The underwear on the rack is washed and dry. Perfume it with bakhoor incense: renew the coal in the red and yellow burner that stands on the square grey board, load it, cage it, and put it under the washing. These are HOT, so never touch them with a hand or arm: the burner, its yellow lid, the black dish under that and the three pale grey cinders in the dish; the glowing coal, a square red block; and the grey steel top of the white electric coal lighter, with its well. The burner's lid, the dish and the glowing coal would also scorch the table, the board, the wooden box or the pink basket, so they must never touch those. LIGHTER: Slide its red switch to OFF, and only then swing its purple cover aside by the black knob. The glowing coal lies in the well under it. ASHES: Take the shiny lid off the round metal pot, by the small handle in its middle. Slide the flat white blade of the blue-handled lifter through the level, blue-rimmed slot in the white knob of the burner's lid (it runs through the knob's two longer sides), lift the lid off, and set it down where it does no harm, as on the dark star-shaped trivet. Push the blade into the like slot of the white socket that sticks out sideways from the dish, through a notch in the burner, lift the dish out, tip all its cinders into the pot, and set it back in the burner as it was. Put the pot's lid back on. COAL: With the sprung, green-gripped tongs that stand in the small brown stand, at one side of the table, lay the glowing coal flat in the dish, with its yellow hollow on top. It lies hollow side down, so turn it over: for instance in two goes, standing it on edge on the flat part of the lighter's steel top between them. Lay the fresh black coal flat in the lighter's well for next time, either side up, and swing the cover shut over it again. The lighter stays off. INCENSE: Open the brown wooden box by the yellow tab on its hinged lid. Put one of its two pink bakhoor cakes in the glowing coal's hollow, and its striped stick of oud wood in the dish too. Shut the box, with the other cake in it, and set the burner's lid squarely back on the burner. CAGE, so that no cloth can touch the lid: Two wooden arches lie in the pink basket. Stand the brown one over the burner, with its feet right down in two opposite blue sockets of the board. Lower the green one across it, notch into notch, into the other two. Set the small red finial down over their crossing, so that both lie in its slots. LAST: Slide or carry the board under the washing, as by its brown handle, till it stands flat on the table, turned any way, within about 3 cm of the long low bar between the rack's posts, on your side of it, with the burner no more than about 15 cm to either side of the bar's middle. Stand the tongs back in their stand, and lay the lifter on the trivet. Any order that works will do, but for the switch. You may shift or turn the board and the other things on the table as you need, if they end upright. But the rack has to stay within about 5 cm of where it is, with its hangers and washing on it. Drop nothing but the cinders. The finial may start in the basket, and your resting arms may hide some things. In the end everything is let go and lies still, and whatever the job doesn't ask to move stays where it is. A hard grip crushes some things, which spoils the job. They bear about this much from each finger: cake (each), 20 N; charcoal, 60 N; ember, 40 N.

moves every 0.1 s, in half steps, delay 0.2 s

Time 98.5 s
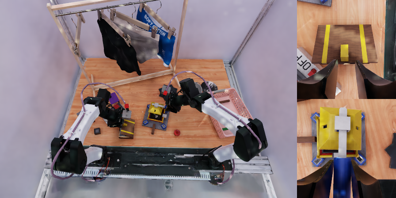C560 R523704359426564523529499596026 L464717336564576496496499400028

R548450554496556499490 L516514501
R548462559497560500490 L511508506
R550484564499560501490 L510502510503500497479
R548500568499562501490 L510502507503502497479
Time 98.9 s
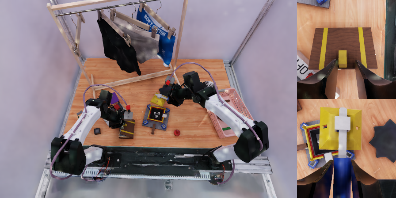C560 R528696366434564538549499587026 L465719335564576496496498400028

R548522576501562501490 L510502507503502497485
R544540583504564501490 L508502503
R541560578504558501490 L508502503
R541576569504556501490 L507502501
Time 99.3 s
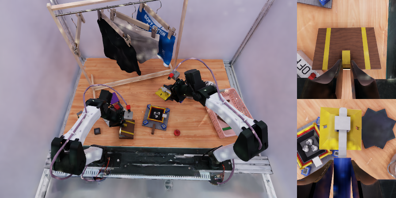C560 R533699376448566555573500568026 L466719336565576497496500400012

R541578561504548501490 L507502501
R535578555507544501490 L504502501
R531576554510538501490 L504502501
R526550542511528503490
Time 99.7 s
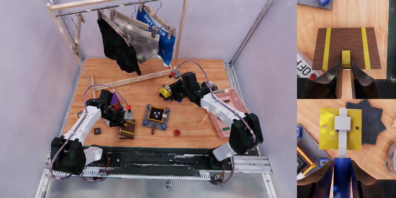C560 R537711382460568562584501554026 L466719336565576497495500400012

R520542531511520503490 L501502501499494516490
R517534523511514503490 L500502503497488531490
R514540520511510503490 L503498503499488541490
R516554516508508500490 L497494503500488545490
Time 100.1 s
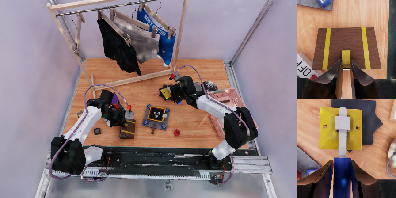C560 R538720386465567566589501546026 L468719336563578497495500400012

R516542510506508500490 L493494501500488548490
R517522508506508500490 L492494503500488548490
R517502511508508500490 L490494501502488549490
R516494513510506501490 L489494503502488549490
